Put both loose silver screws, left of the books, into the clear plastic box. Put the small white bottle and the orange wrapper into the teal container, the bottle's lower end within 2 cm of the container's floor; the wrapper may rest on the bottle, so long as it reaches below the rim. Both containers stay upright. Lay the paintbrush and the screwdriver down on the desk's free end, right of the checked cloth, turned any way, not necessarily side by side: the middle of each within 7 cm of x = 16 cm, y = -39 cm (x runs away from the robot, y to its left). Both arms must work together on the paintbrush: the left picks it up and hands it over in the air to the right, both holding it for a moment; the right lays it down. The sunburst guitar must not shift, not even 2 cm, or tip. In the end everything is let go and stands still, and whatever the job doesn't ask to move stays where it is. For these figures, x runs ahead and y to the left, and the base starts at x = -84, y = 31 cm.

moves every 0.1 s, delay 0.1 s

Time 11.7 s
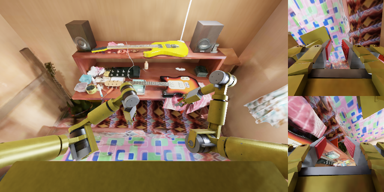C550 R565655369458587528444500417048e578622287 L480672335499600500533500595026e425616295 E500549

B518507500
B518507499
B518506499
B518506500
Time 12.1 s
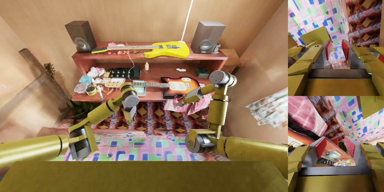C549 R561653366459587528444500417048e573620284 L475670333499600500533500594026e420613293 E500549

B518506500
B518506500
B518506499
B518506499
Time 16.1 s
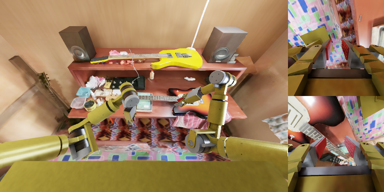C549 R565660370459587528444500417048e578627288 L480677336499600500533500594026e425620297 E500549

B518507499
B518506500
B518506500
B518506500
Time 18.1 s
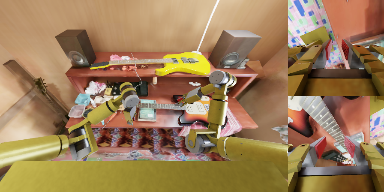C548 R565654367459587529443500418048e577621285 L479671335499600500534500594026e424615295 E500549

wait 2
L500503500
L499507501500501500500
L498515503499503499494
L497522504499504500494e486501504
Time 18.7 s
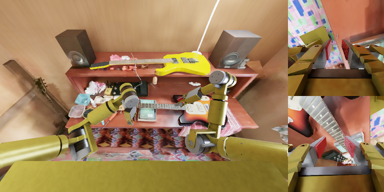C548 R565654367459587529443500418048e577621285 L479673335500600500535500594026e423615295 E500549

L496522503500503500493e487501504
L496519503500503500500
L498515501
L499511500
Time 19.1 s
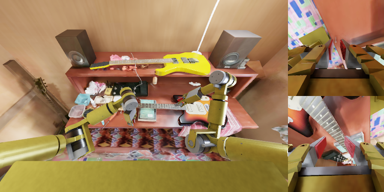C548 R565654367459587529443500418048e577621285 L478682337501600500540500592018e419616296 E500549

L500507500
L500505499
L500502499
hold
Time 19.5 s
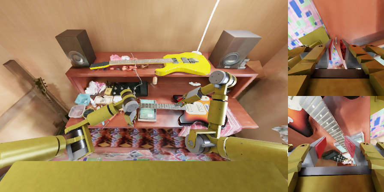C548 R565654367459587529443500418048e577621285 L478685336501600499540500592018e418617295 E500549

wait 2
L499501501
L499502501501500501500
hold
L500501500
L500502500
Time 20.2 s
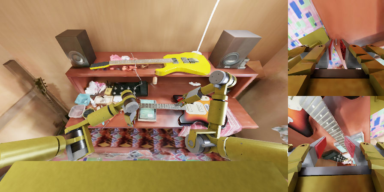C548 R565654367459587529443500418048e577621285 L478686336500600500540500592018e418617295 E500549

hold
L500501500
L500502500
hold
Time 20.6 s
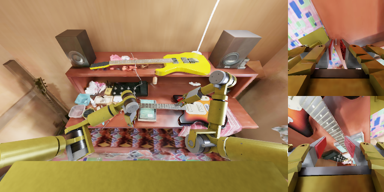C548 R565654367459587529443500418048e577621285 L478686337500600500540500592018e418617295 E500549

L500501500
L499502500
L499502500
L500501500
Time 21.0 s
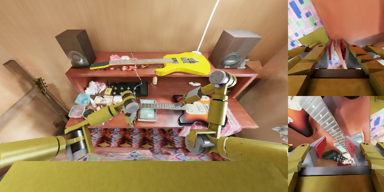C548 R565654367459587529443500418048e577621285 L478687336500600500540500592018e418617295 E500549

L500502500
L500500500
L500500500
hold
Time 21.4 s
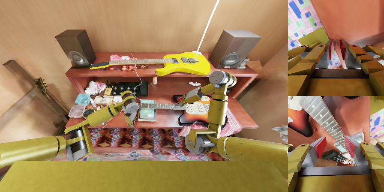C548 R565654367459587529443500418048e577621285 L478687337500600500540500592018e418617295 E500549

hold
L500501500
hold
L500501500500500500495
L500501500500500500495
L500500500500500500494
L500501498500500500495
L500500499500500500495
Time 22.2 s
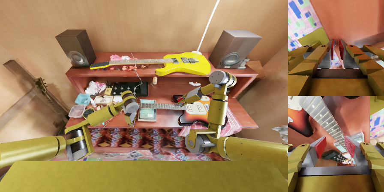C548 R565654367459587529443500418048e577621285 L478687337500600501540500592011e418617295 E500549

L500500499500500500495
L500500500500500500495
hold
hold
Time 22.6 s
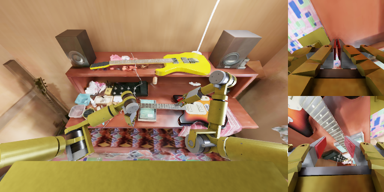C548 R565654367459587529443500418048e577621285 L478687337500600501540500592004e418617295 E500549

hold
L500500500500500500507
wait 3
L500493500
L500486500
L500472500
L500459500
L499456502
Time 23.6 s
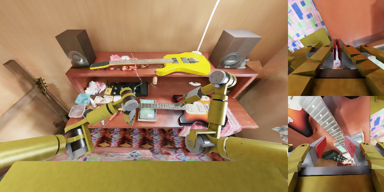C548 R565654367459587529443500418048e577621285 L477679336499600500540500592004e418615297 E500549

L496456503500502500500
L480468506501506500500
L465480509502509501500
L449492512502511502500
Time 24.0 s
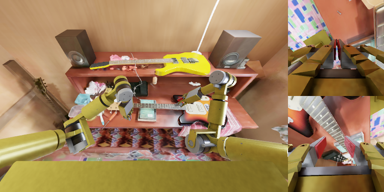C548 R565654367459587529443500418048e577621285 L471663338499600501546499589004e416610301 E500549

L440499515502513502500e448502505
L436501516503513502500
L436500515503514502500
L435501515502514503500
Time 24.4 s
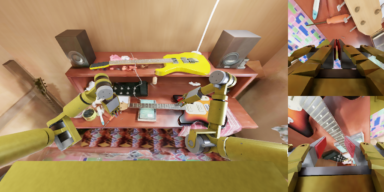C548 R565654367459587529443500418048e577621285 L446661344497600505564498577004e395611302 E500549

L436501515502513503500e452500490
L434501515503513503500e452499486
L436501513502513502500
L436501513502513502500
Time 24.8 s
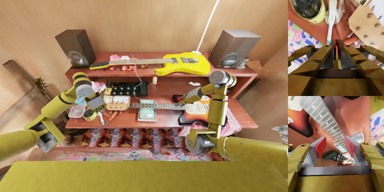C548 R565654367459587529443500418048e577621285 L418662350495599510580498561004e374609298 E500549

L436501514503513503500
L435501514502513503500
L435501513502513502500
L435503512502509502500e466490476
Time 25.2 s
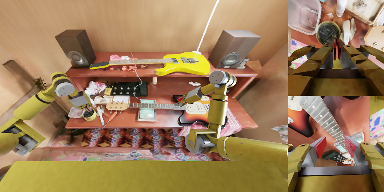C548 R565654367459587529443500418048e577621285 L391662357495599515591499541004e353604290 E500549

L435505511501506502500e474491479
L439509511
L442513510
L462527507
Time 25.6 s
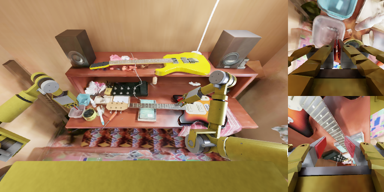C548 R565654367459587529443500418048e577621285 L365665362494598517594500533004e342600281 E500549

L482538504
L493537501
L498532500
L501521500
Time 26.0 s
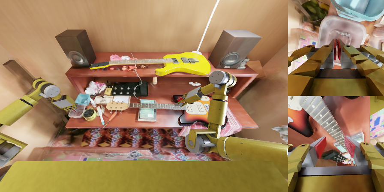C548 R565654367459587529443500418048e577621285 L356679364494598517594500534004e340602278 E500549

L501512499
L500505500500500500515
L500501499500500500515
L500500500500500500512
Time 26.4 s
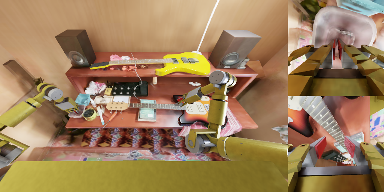C548 R565654367459587529443500418048e577621285 L356684364494598517594500534011e342604277 E500549

hold
hold
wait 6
L500491500
L500482500
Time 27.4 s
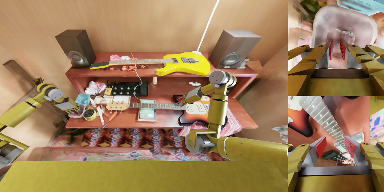C548 R565654367459587529443500418048e577621285 L356684364494598517594500534017e342604277 E500549

L500463501
L501448501
L514454500499507500500
L526464497498513500500
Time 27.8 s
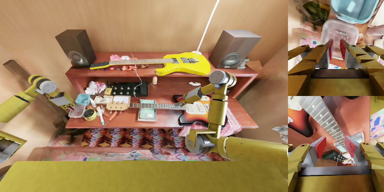C548 R565654367459587529443500418048e577621285 L358667363494599516595501532017e340599280 E500549

L544480494496520500511
L558494492495526500511
L562498491495527500515
L563499491494527501509e531505527
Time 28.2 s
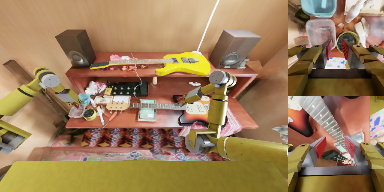C548 R565654367459587529443500418048e577621285 L377660360498599510600502500027e345596288 E500549

L564500491494526500513e536506527
L564501490495525499509
L560505491496518500508
L558508491497512500500
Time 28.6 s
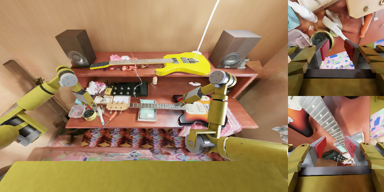C548 R565654367459587529443500418048e577621285 L405661356500600502593501462040e359598299 E500549

L552511491499507500500
L548513492
L534510494
L521506496e520510501
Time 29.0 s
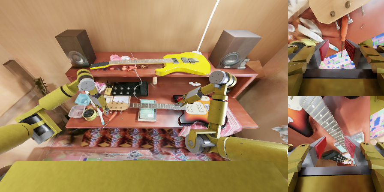C548 R565654367459587529443500418048e577621285 L426666352500600500589500454042e373601304 E500549

L510503498e513508499
L504501499
hold
hold
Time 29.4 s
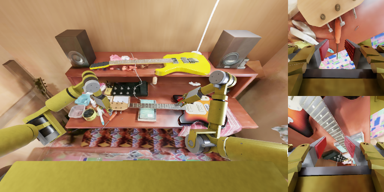C548 R565654367459587529443500418048e577621285 L430667351500600500589500454042e377604304 E500549

hold
L500505499
L500510499
L500520497
L500528495
L500528495e505517488
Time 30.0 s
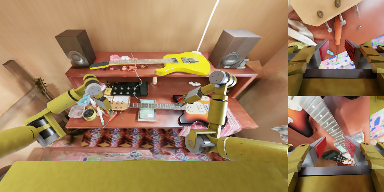C548 R565654367459587529443500418048e577621285 L431673351501600501589500454042e377606302 E500549

L500525496499501501500e507517489
L501520497
L501516499
L500510499
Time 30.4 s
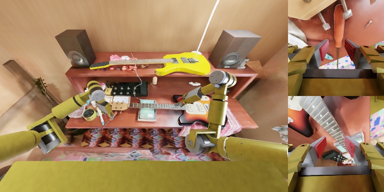C548 R565654367459587529443500418048e577621285 L430683350499600500589501454042e378611299 E500549

L500506499
L500503500500500500495
L499501500500500500495e502505496
L500500500500500500495e502504496
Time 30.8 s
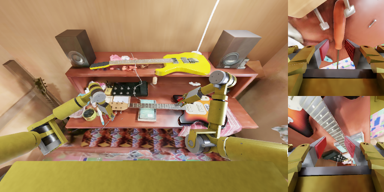C548 R565654367459587529443500418048e577621285 L430686350499600500589501454040e379612298 E500549

L501500499500500499490
L500500500500500500495
L499500500500500500490
L501499500500500499490
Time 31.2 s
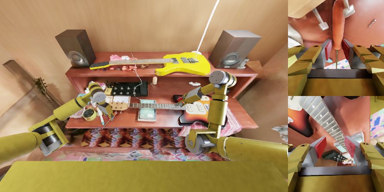C548 R565654367459587529443500418048e577621285 L430686350499600500589500453028e379613297 E500549

L500500500500500500495
L500500500500500500490
L500500500500500500495
L500500500500500500495
